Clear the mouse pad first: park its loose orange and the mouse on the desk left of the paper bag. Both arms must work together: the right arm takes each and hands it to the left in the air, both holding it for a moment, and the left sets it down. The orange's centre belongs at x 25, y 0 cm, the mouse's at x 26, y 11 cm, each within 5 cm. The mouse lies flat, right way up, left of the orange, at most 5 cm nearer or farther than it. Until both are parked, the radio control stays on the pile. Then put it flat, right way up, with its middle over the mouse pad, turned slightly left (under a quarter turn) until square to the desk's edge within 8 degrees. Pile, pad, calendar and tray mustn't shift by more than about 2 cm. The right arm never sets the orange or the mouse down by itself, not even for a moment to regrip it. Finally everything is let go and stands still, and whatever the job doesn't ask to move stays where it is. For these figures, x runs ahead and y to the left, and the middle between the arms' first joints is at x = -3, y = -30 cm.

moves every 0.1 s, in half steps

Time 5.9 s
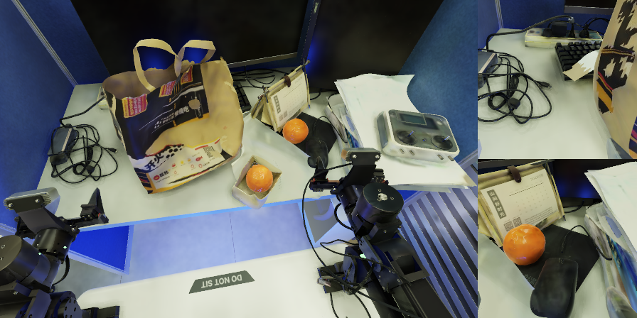C555 R560619334496520598600504503088 L409617309490523597599489513087

R498518514486506500500
R494536525474514498500
R497516520486512500500
R501502520491514503500
R500510524488514502500
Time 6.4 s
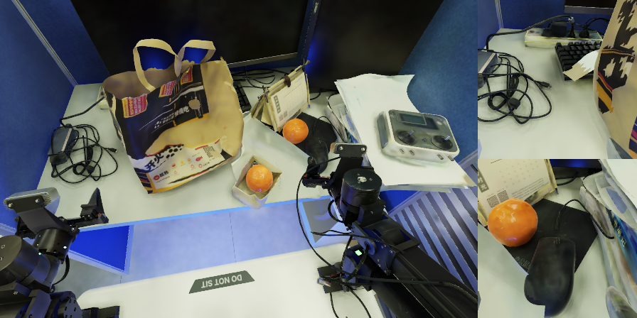C555 R559627337504537593600501496088 L409617309490523597599489513087

R498516522486514502500
R500504514493510503500
R500500514495508503500
R498504514494508501500
R498506514494508501500
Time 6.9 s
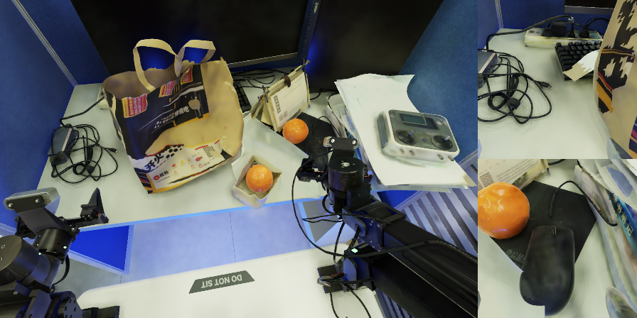C555 R559631340509547588599500489088 L409617309490523597599489513087

R500506512494508501500
R500504512494508501500
R498504512494508501500
R499506508494506501500
R501504504
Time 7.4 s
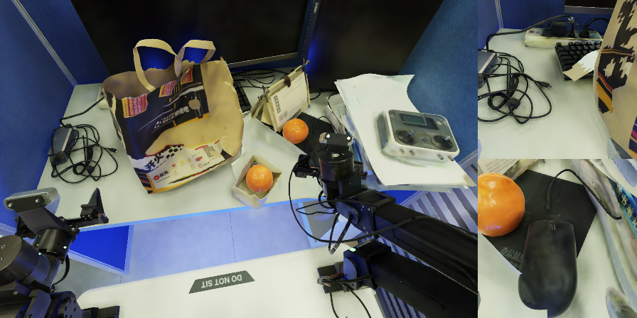C555 R558633342513552584599499485088 L409617309490523597599489513087

hold
R502496500
R502496500
R502496500
hold
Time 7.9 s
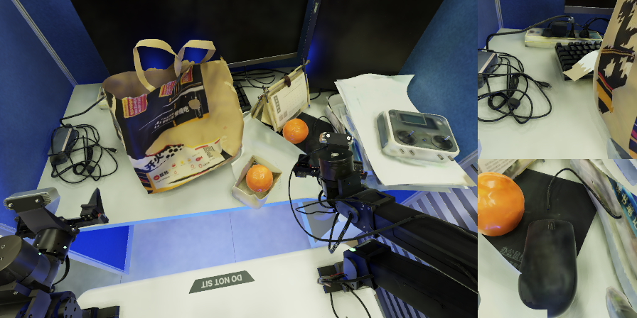C555 R558633343513553584599500485088 L409617309490523597599489513087

hold
hold
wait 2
R502518525500502500500
R504538547
R500530549
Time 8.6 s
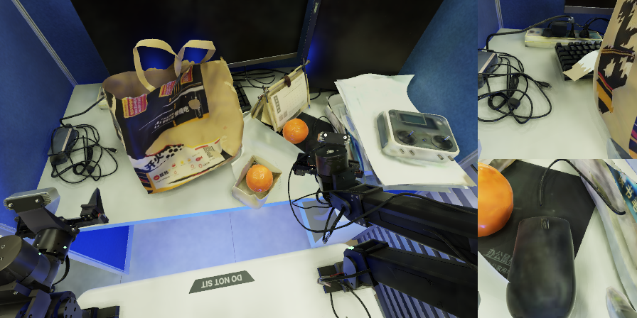C555 R560638347516555582598498482088 L409617309490523597599489513087

R495524544508498501500
R497534542508498501500
R500544536
R498542534506496501500
R496520522506496501462
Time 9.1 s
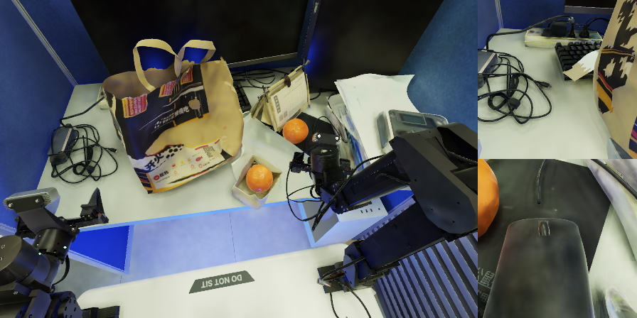C555 R560649355516553583598498482080 L409617309490523597599489513087

R494500511506496501462
R495494505504498501477
R498498502502498500485
R498498502502498500485
R498498502502498500485
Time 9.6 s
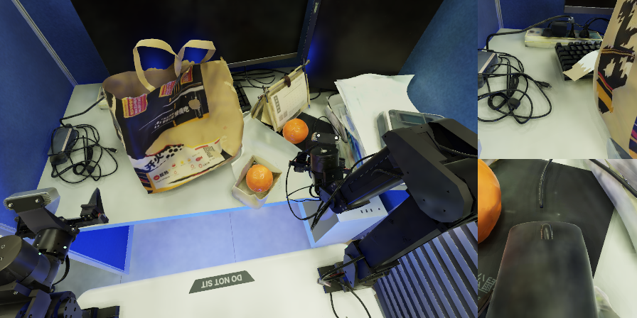C555 R560649356516552584598499482065 L409617309490523597599489513087

R497468495500494500490 L507494497498508502500
R496440487500490500490 L515490496495514503500
R497430483498490500490 L523486496495520503500
R496466485494494499490 L517492497496514501500
R494468485494492499490 L517490495495516503500
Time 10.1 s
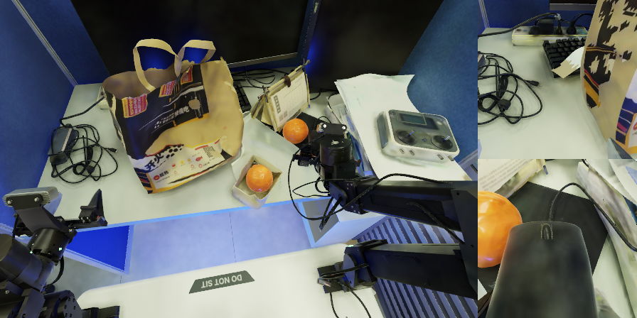C555 R559636354511551585599500488065 L412616308498526596599491505087

R491452480494488499490 L519486493493520503500
R490440486498486500490 L521486493495522503500
R483448479496482497490 L527486494493526505500
R476448474494476497490 L532484493493530505500
R483466483496482499490 L523486494495522503500
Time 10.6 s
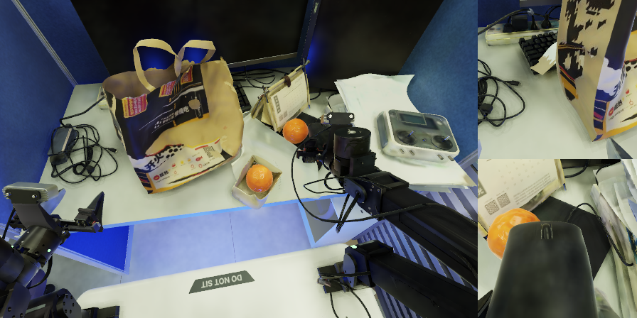C555 R556622350500551586600500500065 L416612307513531594599493488087

R474474484496480499490 L524488492495522503500
R463472478496474497490 L526484490493526505500
R449468475500464500490 L534480491493532507500
R444480472498460500490 L536480490493532507500
R438492471498458500490 L536484492493532505500
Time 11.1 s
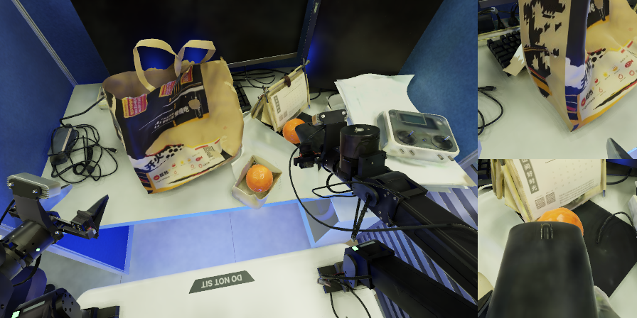C555 R547617345480552583597500524065 L422608305530537588595496469087

R436492473500458500490 L538484492491532505500
R436492473500456500490 L539486494493532505500
R436492471500456500490 L539486494493532505500
R436490471500456500490 L541488495493532505500
R434488471500456500490 L543488497495534505500
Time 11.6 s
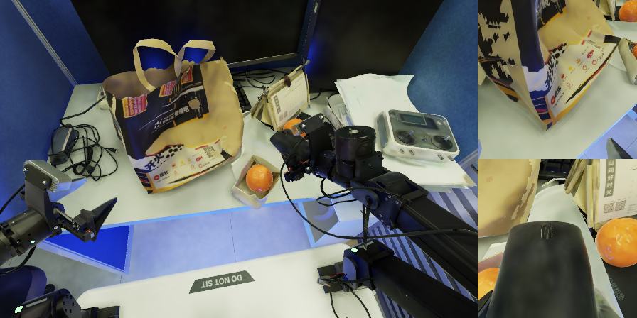C555 R532616339454553571584500554065 L429605305548545576585497448087

R434488471500456500490 L543488499495534505500
R436490469500456502490 L543488499495532505500
R436490469502456502490 L544490501497532506500
R434490469502456502490 L546492504497532506500
R434488469502456502490 L546492504495530505500
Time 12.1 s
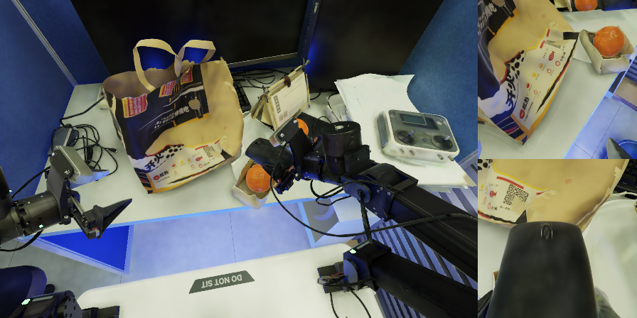C555 R518616333433554552561500579065 L439603306563550559569498428087

R434484469502456502490 L544492505495530507500
R434484469502454502490 L540494505497530508500
R436486467502454502490 L540496505497530508500
R437488465502454502490 L542494503495530505500
R437490463500456502490 L544494503495530505500
